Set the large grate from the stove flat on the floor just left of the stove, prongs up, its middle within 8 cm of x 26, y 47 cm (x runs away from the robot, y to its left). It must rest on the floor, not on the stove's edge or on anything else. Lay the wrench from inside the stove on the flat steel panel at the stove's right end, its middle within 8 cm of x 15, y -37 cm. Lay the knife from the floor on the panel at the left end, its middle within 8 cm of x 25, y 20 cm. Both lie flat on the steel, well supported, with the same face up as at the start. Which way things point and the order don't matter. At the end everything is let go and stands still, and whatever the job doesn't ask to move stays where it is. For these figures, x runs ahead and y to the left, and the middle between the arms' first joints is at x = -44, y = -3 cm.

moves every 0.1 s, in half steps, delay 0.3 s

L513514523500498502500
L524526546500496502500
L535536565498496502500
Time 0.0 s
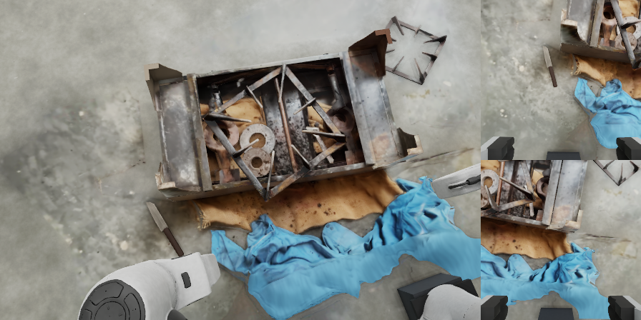C578 R613665278501600500595499533079e647578168 L468664232499600500595501530079e504578123

L519522543
L518516539500496502500
L525522545500494502500
L535536561499494504500
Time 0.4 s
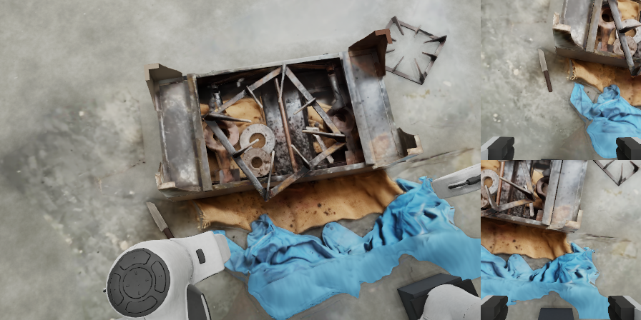C578 R613665278501600500595499533079e647578168 L472669239498600499595502532079e502575131

L521526544
L516518538
L521520544500496502500
L533534563497494503500
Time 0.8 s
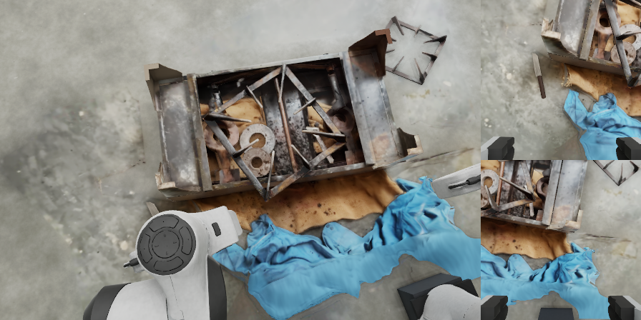C578 R613665278501600500595499533079e647578168 L478675250496600499594504535079e500572144

L521526544
L516518538
L519520543500496502500
L532534560499494504500
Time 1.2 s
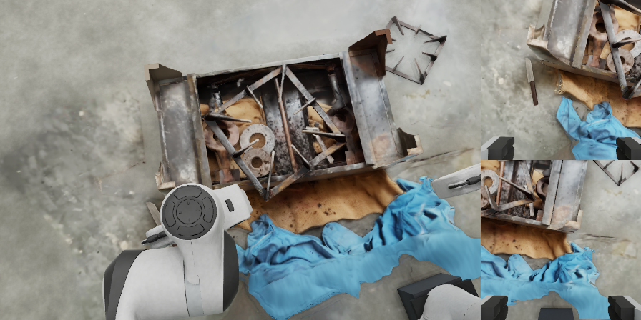C578 R613665278501600500595499533079e647578168 L482679258495600498593505537079e498571155

L521526544
L518518539500496502500
L521520544500496502500
L533534563497496503500
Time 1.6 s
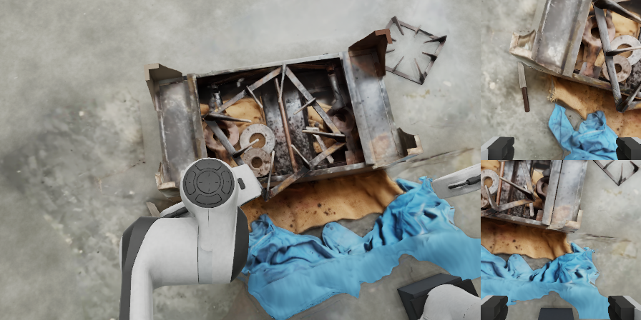C578 R613665278501600500595499533079e647578168 L487685268493600497592507540079e495572168

L521528544
L516520538500496502500
L521520544500494502500
L533534563499496504500
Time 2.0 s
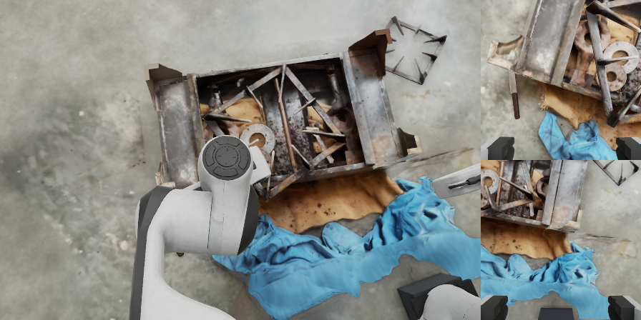C578 R613665278501600500595499533079e647578168 L492689276492600496590509542079e493574177

L521526544
L516518538497496503500
L519518543497494503500
L533534563497496503500
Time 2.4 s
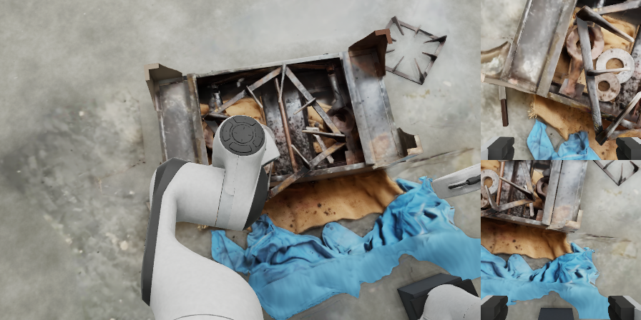C578 R613665278501600500595499533079e647578168 L497695286491599496589510544079e491579189

L521528542
L514520538500496502500
L519518545499494504500
L533534563499494504500
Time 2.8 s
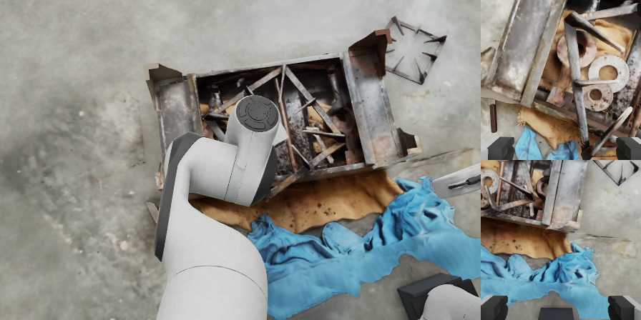C578 R613665278501600500595499533079e647578168 L502700295489599494588512546079e491585199

L521528542
L511528533
L513534534499498504500
L524550546497496503500
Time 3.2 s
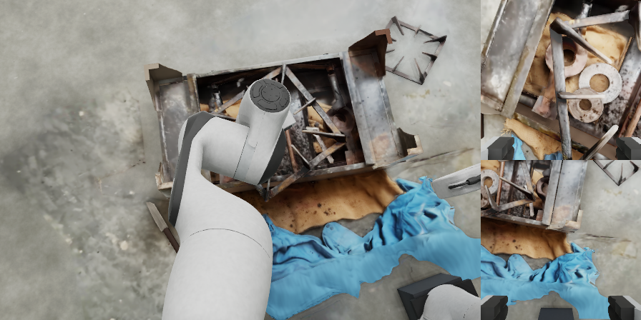C578 R613665278501600500595499533079e647578168 L507705305488599493586514549079e492592208

L519538533
L501526515
L493526503
L500538500
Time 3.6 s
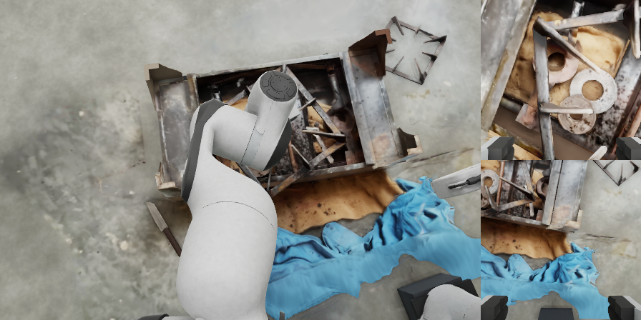C578 R613665278501600500595499533079e647578168 L511713311487599492585515551079e494599216

L503534505
L501520504
L499514504
L500518502
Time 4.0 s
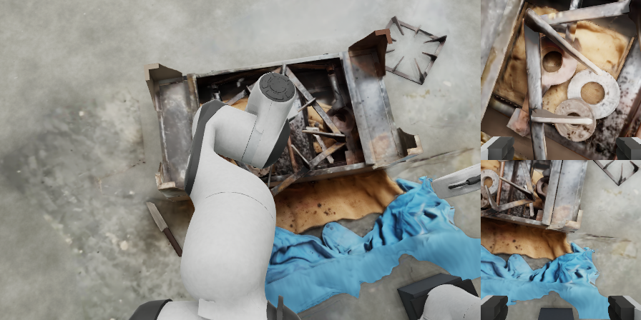C578 R613665278501600500595499533079e647578168 L511719312487599492585515551079e494603219

L500518502
L500518502
L499516504
L499510504
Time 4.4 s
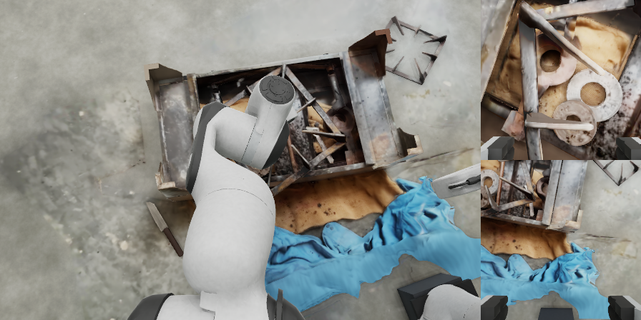C578 R613665278501600500595499533079e647578168 L511722312487599492585515551079e494605220

L500504502
hold
hold
hold
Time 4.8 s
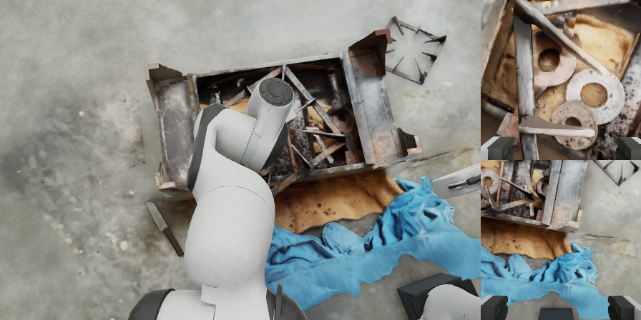C578 R613665278501600500595499533079e647578168 L511724313487599492585515551079e494606221

L498506500
L495512497502500502500
L495512497
L494514499
L496512499502498500500
L496510501
L498510500
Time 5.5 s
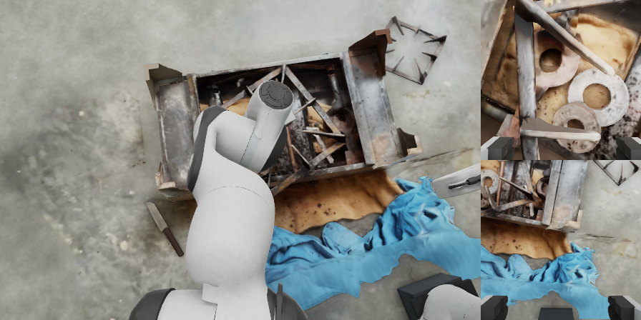C578 R613665278501600500595499533079e647578168 L510726312486599492585516551079e495606221

L496510499
L495514497
L495516497
L496516499
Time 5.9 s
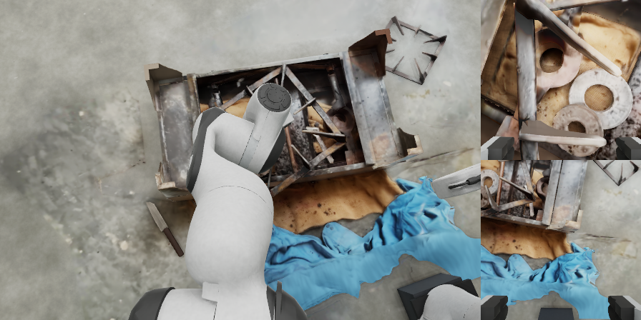C578 R613665278501600500595499533079e647578168 L509727312486599493584516552079e495607222

L496514499
L494514499
L494514499
L496510499500500500460
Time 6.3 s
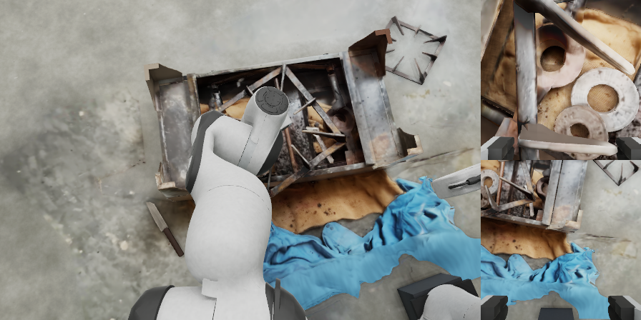C578 R613665278501600500595499533079e647578168 L508730311486599493584516552079e494608222

L500506502500500500460
L498502500500500500460
L498502500500500500460
L498502500500500500460
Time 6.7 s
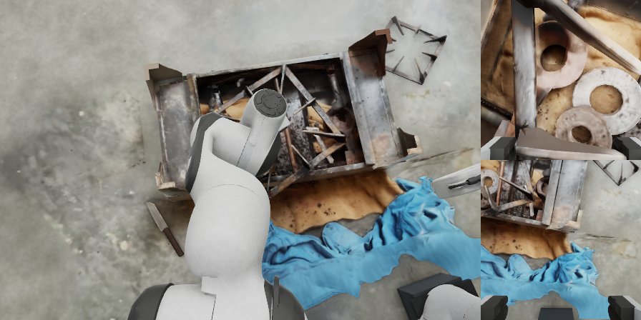C578 R613665278501600500595499533079e647578168 L507732311486599493584516552076e494609223

L500502500
L500502500
L498502500
L500502500
L507498506
L516494512
L517484514
L517476514
L510444508
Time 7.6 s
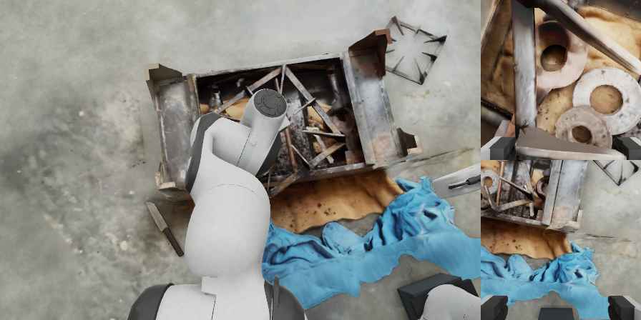C578 R613665278501600500595499533079e647578168 L507732311485599493584516552076e494609223

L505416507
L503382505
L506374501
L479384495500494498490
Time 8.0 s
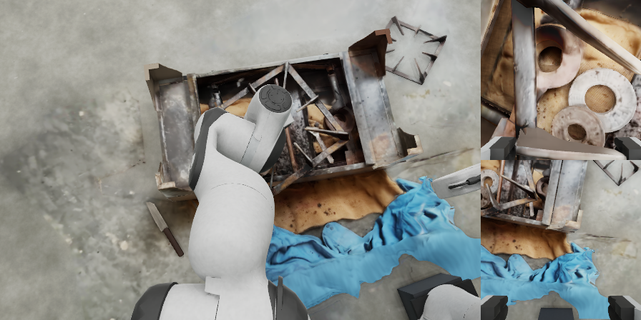C578 R613665278501600500595499533079e647578168 L509728312485599493584517552076e495607222

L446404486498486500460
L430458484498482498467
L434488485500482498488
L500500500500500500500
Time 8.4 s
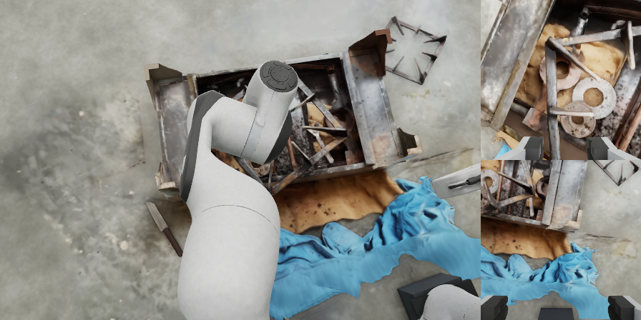C578 R613665278501600500595499533079e647578168 L506704313485599493582517555023e494597213

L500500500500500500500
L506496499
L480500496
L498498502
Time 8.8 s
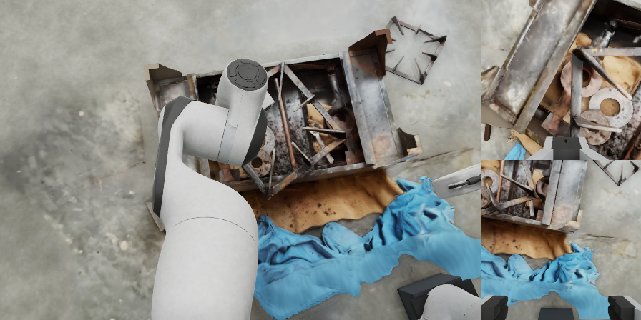C578 R613665278501600500595499533079e647578168 L497701311486599492578516561000e491594210

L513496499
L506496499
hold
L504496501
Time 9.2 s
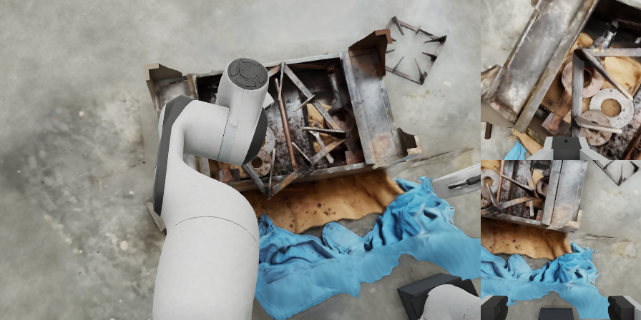C578 R613665278501600500595499533079e647578168 L495701311485599491577517561000e491594210

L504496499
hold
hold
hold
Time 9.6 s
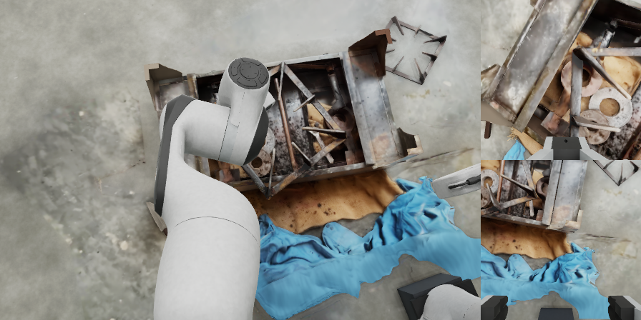C578 R613665278501600500595499533079e647578168 L496701311485599491577517562000e491594210

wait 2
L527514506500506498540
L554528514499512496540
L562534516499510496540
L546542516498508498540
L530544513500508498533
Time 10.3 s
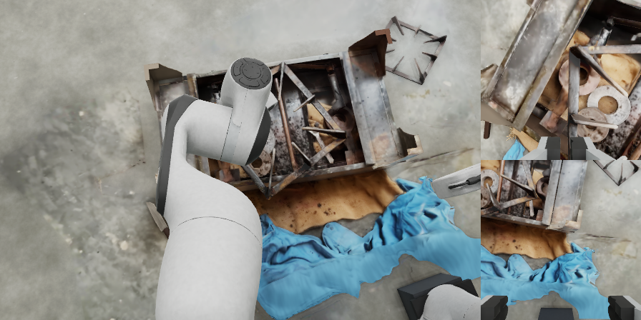C578 R613665278501600500595499533079e647578168 L499702311486599492579516559019e492594211

L530550513500508498521
L520530511
L505522507
L497522503
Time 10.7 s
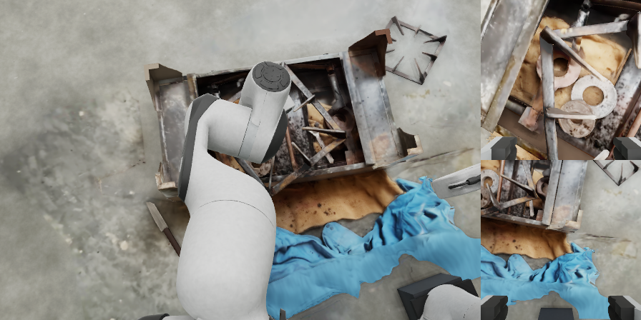C578 R613665278501600500595499533079e647578168 L509711313488599492583514553076e494599216

L498534500
L502530502
L499518504
L501514504
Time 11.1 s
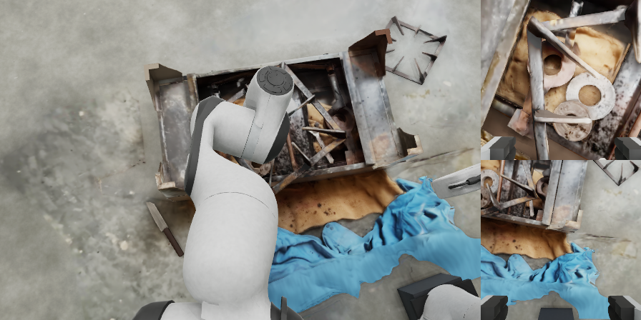C578 R613665278501600500595499533079e647578168 L510716314489599492584514553076e495603218

L499518504
L500518502
L499516504
L501512504
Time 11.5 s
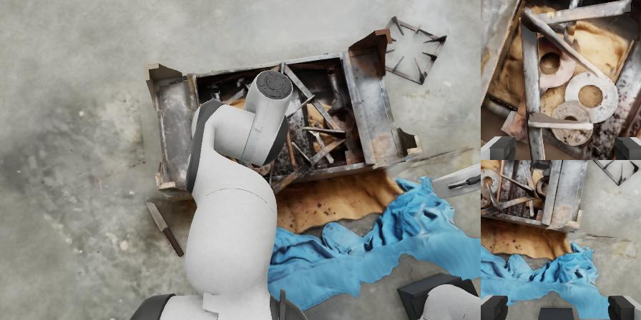C578 R613665278501600500595499533079e647578168 L511720314489599492584514553076e495605220

L501508504
L500504502
hold
hold
